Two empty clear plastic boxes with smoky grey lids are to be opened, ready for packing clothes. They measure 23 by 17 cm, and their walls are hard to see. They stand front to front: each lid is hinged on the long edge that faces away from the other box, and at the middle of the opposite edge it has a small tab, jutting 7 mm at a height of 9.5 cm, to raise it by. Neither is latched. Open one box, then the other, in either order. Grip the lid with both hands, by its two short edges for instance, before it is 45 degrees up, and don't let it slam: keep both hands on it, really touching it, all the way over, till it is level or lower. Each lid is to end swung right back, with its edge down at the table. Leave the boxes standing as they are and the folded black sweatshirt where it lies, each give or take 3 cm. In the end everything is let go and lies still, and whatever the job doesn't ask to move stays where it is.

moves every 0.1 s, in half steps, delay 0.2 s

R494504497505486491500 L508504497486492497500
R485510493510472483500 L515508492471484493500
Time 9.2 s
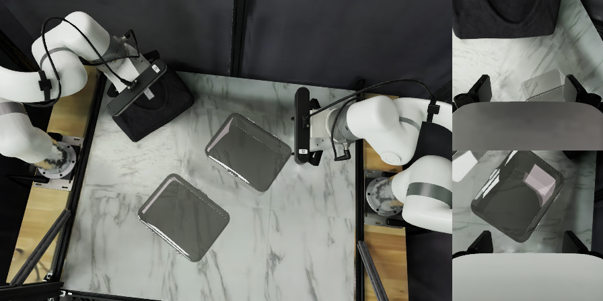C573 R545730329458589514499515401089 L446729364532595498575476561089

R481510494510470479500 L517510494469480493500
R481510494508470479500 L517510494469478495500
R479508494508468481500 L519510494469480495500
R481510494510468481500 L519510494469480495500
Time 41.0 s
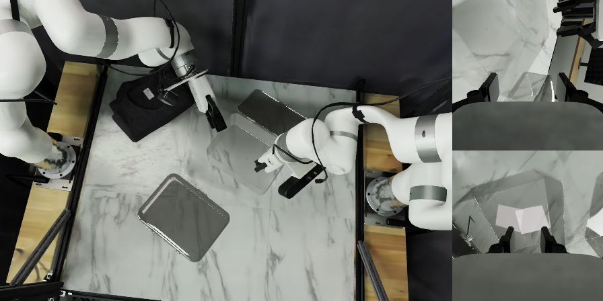C573 R526754318474596510574513566036 L495751340538550423521414454074

R485500473508504501500 L494490479500514498506
R487498473508504501500 L496488480500514498500
R487498473508502501500 L494492481502512498500
R487498473508504503500 L494490479502512498505
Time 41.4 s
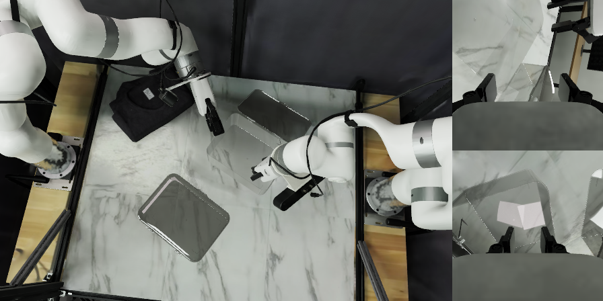C573 R524754313474595516576510564036 L493748336531550419516414452079

R485500471509504505500 L494490479502512498505
R485500471511502505500 L496490480502512498500
R487500473510502503500 L494490481502514498500
R487498473509504505500 L494490481502514498500
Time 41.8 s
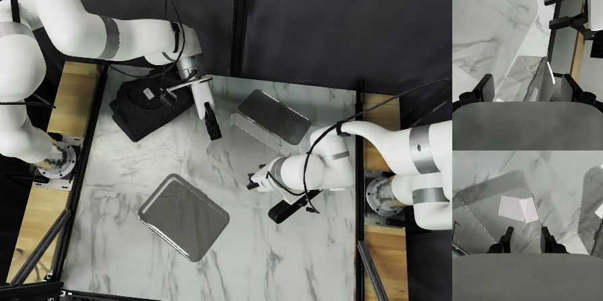C573 R521754307471593524578508562036 L492747332525551418510414450084

R485498471509504507505 L496492478500512500500
R487498471511502507505 L496494478500512500500
R487498473511502507500 L494494479502514498500
R487498473509504509500 L494492479502514498500
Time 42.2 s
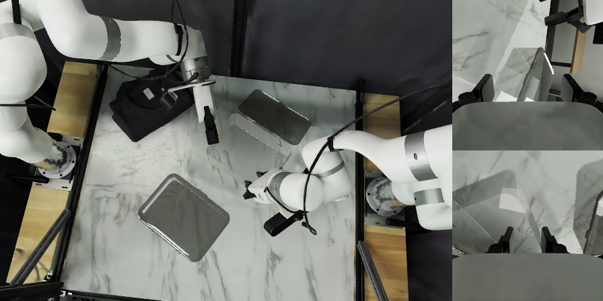C573 R519754302468589532580507560039 L491745328517551416505414449084

R485500471509504511500 L494492479502514500500
R485500471511502511500 L494494479502512500504
R487500471511502509500 L496494478500512498504
R487498471509502511500 L494496479500514500500
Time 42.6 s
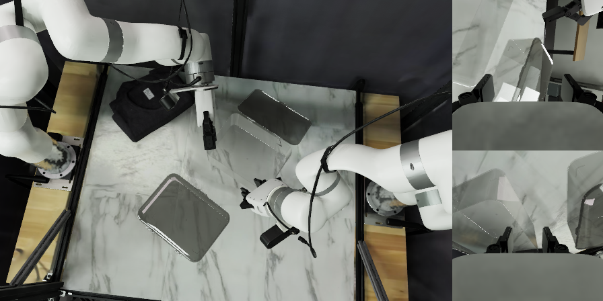C573 R516753297463584540581509558040 L489743324509553415499415447085

R485498471507502513500 L494496479502514500500
R487500471509502513500 L496496476502514500500
R487500471509500513500 L494496479502512500500
R487500469508500515500 L494498479500512500500
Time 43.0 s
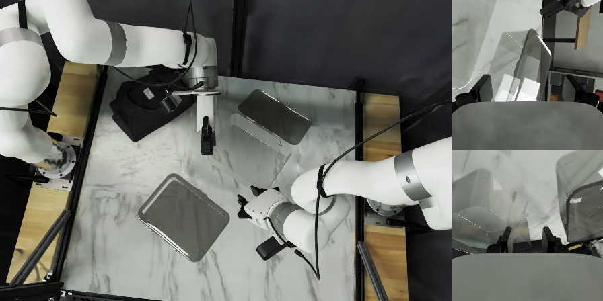C573 R513753292456577547582513556040 L487742319501553415493416447087

R487498471508500517500 L494498477500514500500
R487500471508500517500 L496500476502514500500
R489500473506500516500 L496500478502512498500
R489500471506498517500 L494502479502512500500
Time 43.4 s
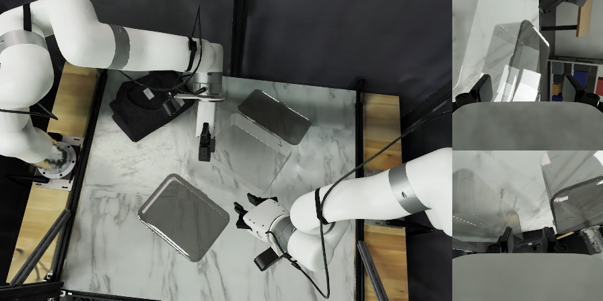C573 R510752287447567552580521556040 L486742314493554416488416447087

R487500471506498519500 L492504479500514502500
R489502471506498517500 L494504479500514500500
R489500471504498520500 L496506478502512500500
R489500469502498520500 L496506476502514500500
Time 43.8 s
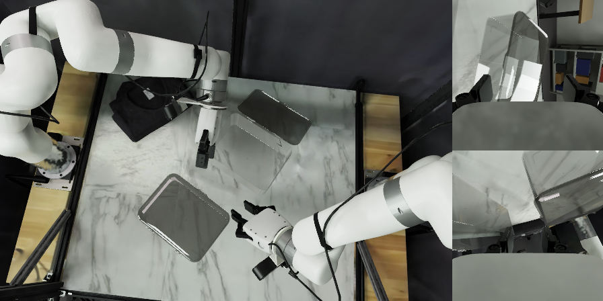C573 R508752282438557554577530557040 L484742310485555418483416448087

R489502471502496520500 L494508479500514500500
R487500471500496520500 L494508481500512500500
R489502471498496520500 L494510481502512502500
R489500471500494520500 L496510478502514502500
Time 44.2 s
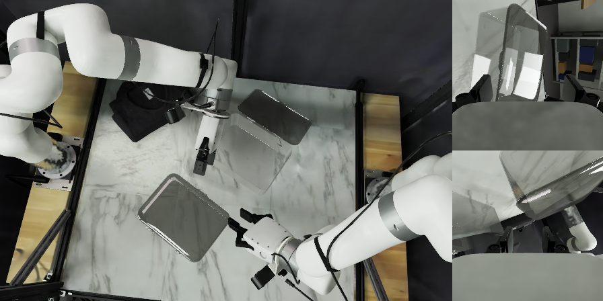C573 R505751276429546553570541558040 L483744306477555420478417449087

R491502473498492520500 L496510478502514500500
R489502471496492521500 L496512480502514500500
R491502473496494521500 L496512480500512502500
R496504482499496510500 L499508488500506502500
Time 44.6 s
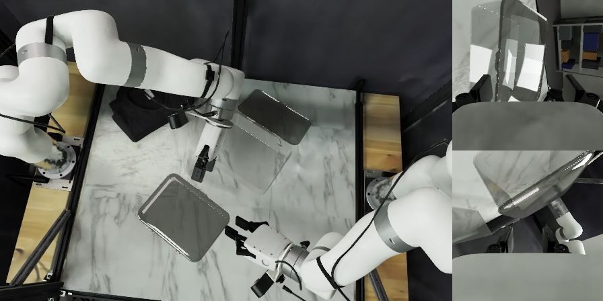C573 R502750271420534549559554560040 L482746302469557424474418450087

R496504484499494508500 L497506490502508500500
R492500481493494515500 L497508488502510500500
R494502481493494515500 L496510484500510502500
R494502481495494513500 L497508486500508502500
